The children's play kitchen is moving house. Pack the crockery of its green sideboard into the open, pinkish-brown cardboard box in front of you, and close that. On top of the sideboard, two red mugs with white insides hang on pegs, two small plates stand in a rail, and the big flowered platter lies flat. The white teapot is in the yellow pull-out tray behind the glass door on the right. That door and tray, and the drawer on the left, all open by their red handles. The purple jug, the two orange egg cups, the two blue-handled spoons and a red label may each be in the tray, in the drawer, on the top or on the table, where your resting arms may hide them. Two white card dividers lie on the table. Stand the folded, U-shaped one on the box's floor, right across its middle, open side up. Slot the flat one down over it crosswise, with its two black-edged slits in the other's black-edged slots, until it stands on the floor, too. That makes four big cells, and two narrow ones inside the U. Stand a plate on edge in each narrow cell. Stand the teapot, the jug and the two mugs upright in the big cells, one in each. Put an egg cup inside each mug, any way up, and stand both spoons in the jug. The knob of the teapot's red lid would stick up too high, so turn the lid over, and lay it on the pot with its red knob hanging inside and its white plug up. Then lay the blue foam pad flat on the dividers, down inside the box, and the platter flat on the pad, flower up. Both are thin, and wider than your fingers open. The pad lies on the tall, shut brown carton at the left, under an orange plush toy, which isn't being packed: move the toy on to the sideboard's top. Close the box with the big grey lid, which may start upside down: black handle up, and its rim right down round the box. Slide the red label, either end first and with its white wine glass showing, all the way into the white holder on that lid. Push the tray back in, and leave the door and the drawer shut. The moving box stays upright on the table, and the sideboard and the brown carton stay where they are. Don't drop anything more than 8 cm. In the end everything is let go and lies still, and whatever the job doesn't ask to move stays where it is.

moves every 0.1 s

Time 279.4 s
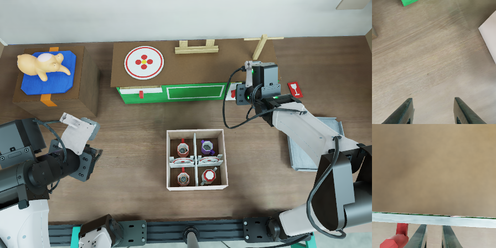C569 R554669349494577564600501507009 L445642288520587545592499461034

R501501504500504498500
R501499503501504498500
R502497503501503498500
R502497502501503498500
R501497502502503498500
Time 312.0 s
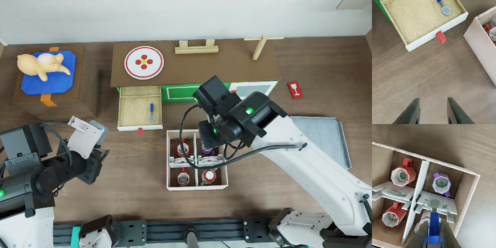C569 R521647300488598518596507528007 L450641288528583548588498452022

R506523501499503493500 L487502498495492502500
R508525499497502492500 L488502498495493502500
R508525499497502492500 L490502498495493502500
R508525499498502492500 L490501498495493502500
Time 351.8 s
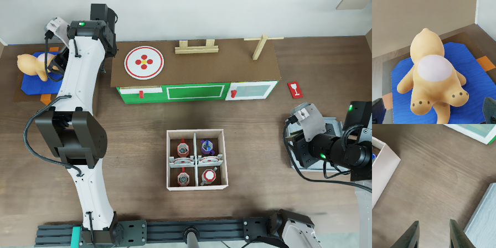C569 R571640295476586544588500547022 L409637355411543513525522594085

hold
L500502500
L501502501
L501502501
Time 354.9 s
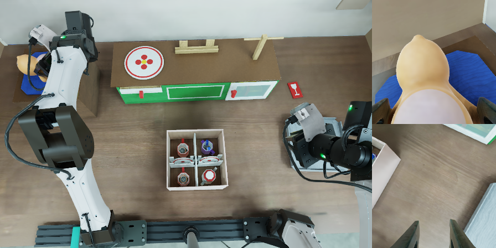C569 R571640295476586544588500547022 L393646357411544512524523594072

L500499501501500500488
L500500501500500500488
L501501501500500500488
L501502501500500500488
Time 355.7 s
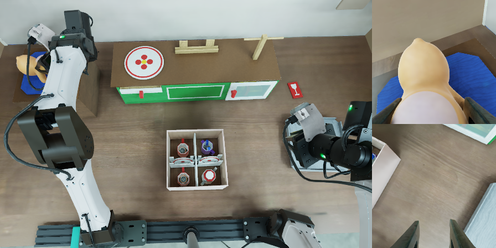C569 R571640295476586544588500547022 L393645357411544512524523594051

L500502501500500500488
L500502501500500500494
L500502501499500500494
L500502501499500500494
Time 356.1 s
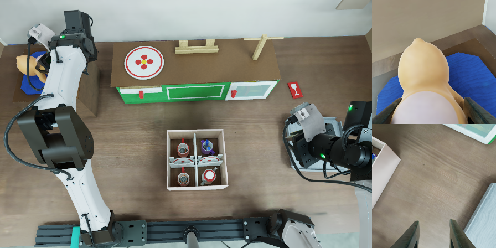C569 R571640295476586544588500547022 L393645357411544512524522594051

L500502501500500500504
L500502501
L500502501
L500502501
L500502501
L501502501
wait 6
L500491501503500500500
L500480502505500501500
L502471497503504498500
L504465491499508496500
L509463483497515493500
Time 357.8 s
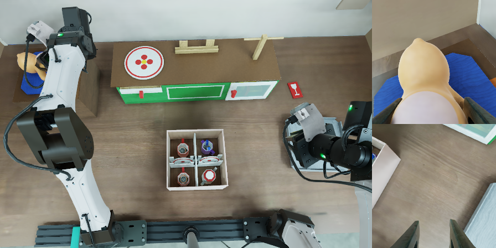C569 R571640295476586544588500547022 L394643358413547516529522593051

L513457476497519491500
L521458475498523491500
L528465477497525491500
L536477480495526491500
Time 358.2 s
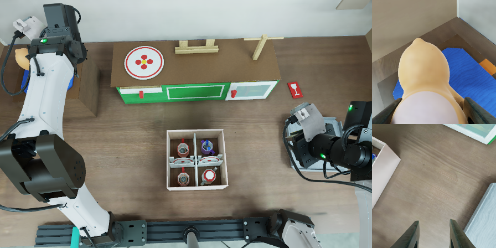C569 R571640295476586544588500547022 L400633351424556532550520584051

L543484483494528491500
L533488488497520494500
L537488490498520495500
L540490489498521495500
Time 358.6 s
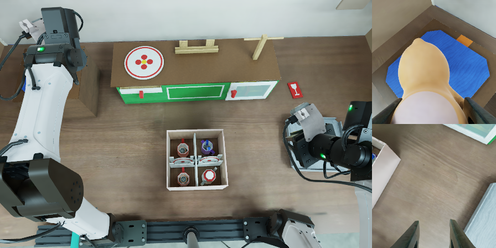C569 R571640295476586544588500547022 L410632349436564544568519571051

L536489489499518496500
L539487490501519496500
L542488489501519496500
L541490490500519497500
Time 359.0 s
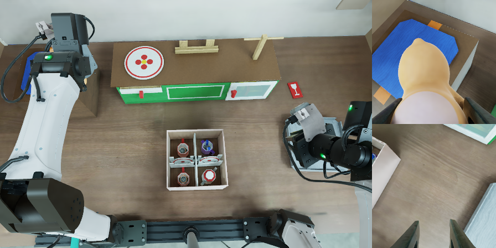C569 R571640295476586544588500547022 L423631347449568553581517557051

L544490491501519497500
L545492491501519497500
L544492491502519497500
L545493492502519497500
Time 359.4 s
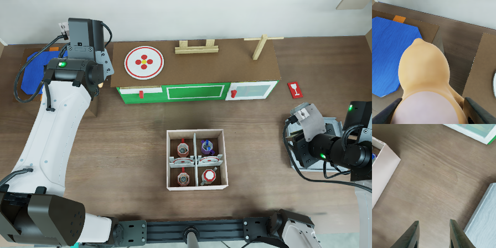C569 R571640295476586544588500547022 L437632347462570561590514540051

L545493492502519497500
L546494492502519497500
L546494492503520497500
L546495493503520497500
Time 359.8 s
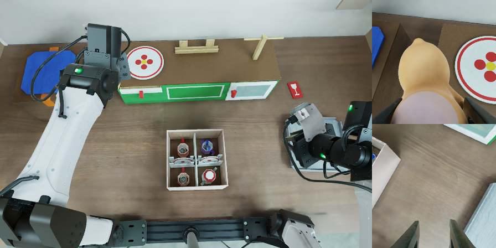C569 R571640295476586544588500547022 L451633347476571567597511523051

L545495493503520498500
L546496493503520498500
L546497493504520498500
L545496494504520498500
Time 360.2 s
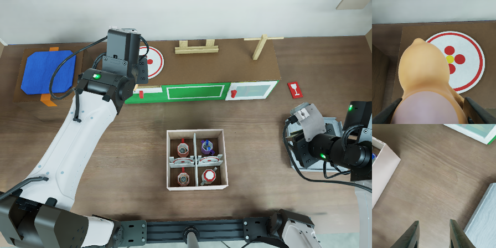C569 R571640295476586544588500547022 L464634348489570571599509506051

L545497494504520498500
L545497495504520499500
L543501495503520499500
L544504497503520499500
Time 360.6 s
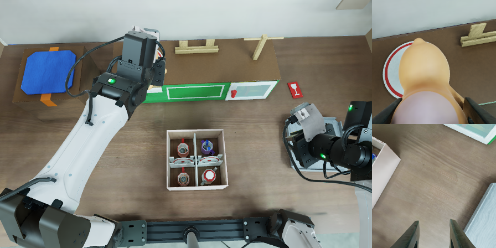C569 R571640295476586544588500547022 L480633350506565575599507486051

L545509498502521500500
L542514498501520500500
L542516499501521501500
L543515500503523501500
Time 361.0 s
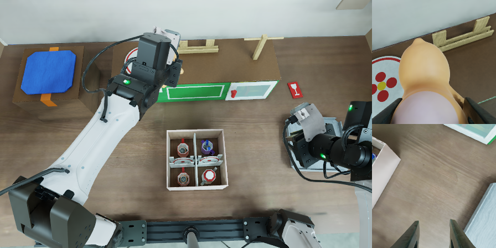C569 R571640295476586544588500547022 L493635352521562576595507468051

L538513499503521501500
L539514499503522501500
L541515500504524501500
L534513498503520501500
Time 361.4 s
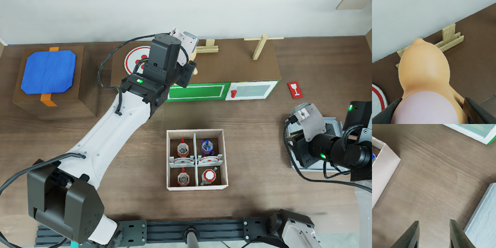C569 R571640295476586544588500547022 L505639355535559573587509451051

L535512499504522500500
L538507503507525499500
L538508507509527499500
L536507509510529500500
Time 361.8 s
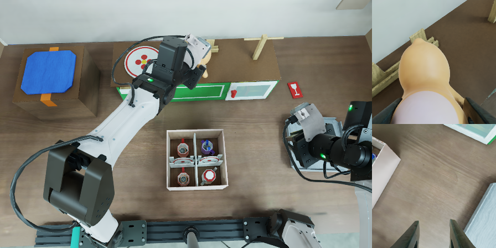C569 R571640295476586544588500547022 L515645358550556566574511434051

L530500510511529499500
L527494510513529498500
L519494511513526497500
L514497509512524497500
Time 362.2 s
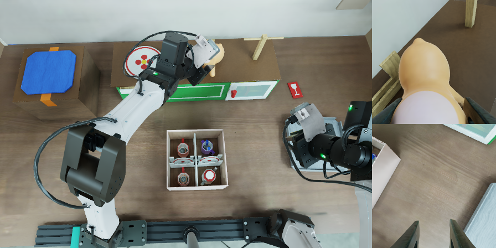C569 R571640295476586544588500547022 L523649363566550557556517419051

L512498506511520497500
L509498501508515498500
L506496498506511498500
L505495497505507498500
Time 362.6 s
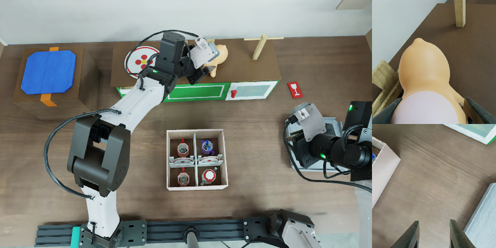C569 R571640295476586544588500547022 L525652365573546551547521414051

L504498498504506498500
L502501498503504498500
L501504497502504499500
L500505496501504499500
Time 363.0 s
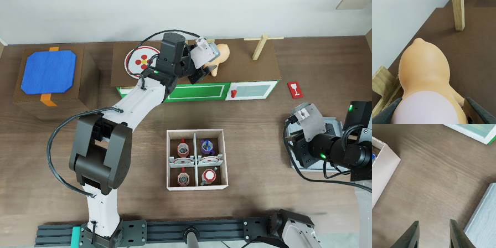C569 R571640295476586544588500547022 L526652366574544551545523414051

L499505495500503499500
L499504495500503499500
L498504495
L498504495
L498504495
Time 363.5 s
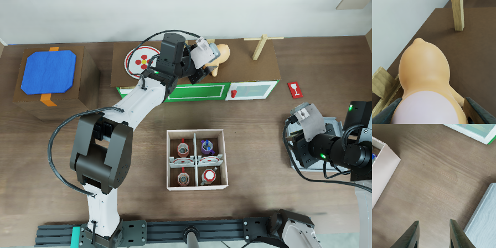C569 R571640295476586544588500547022 L526652366575543551545524414051

L498503495
L498503495
L498503496
L499503496
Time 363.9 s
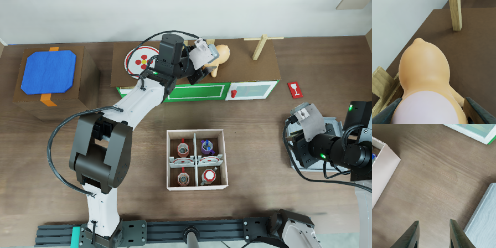C569 R571640295476586544588500547022 L526652365576542550544524413051

L499502496
L500501497
L500501497
L499500498
L500500498
L500500498
L500500498
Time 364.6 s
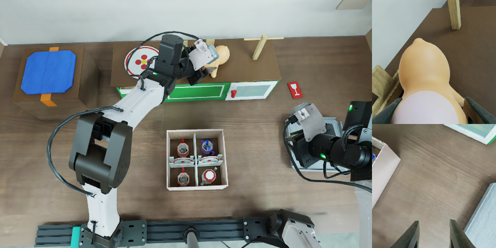C569 R571640295476586544588500547022 L526653365576542549543524413051

hold
hold
hold
L500499500500500500535
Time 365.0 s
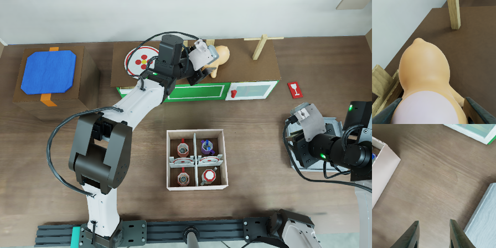C569 R571640295476586544588500547022 L526653365576542549543524413051

L500499500500500500535
L500498502501499500519
L501493504
L501494504
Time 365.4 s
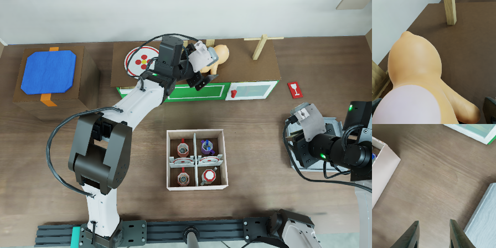C569 R571640295476586544588500547022 L526655364576544548542522412085

L500494504
L488484495
L475474486
L468466484501496500500
L468461486501494499500
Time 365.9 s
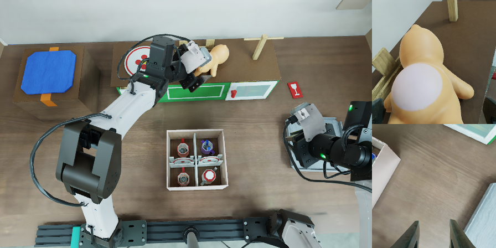C569 R571640295476586544588500547022 L519650360574545550545521413085

L472464491500492499494
L471474494497489499494
L464481499495486499492
L457483501495484500495
